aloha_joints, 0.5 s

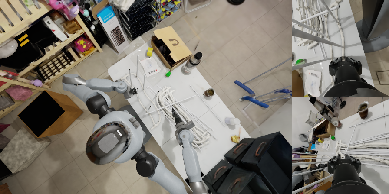R joints -137 -17 77 130 141 -17 24, 366 -118 211, 31 55 -78, 4 -83 -56, 21. L joints 106 -34 -20 -130 42 20 53, 229 210 16, 26 -25 -93, -91 26 -33, 14. Camera 166 -11 1401, 8 10 -99, 77 -64 0
[1.846, -0.602, -0.354, -2.276, 0.725, 0.342, 0.917, 0.14, -2.397, -0.297, 1.337, 2.265, 2.463, -0.295, 0.420, 0.20]

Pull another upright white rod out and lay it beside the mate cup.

[1.850, -0.602, -0.349, -2.269, 0.726, 0.345, 0.920, 0.00, -2.496, -0.539, 1.461, 2.080, 2.904, -0.253, 0.661, 0.27]
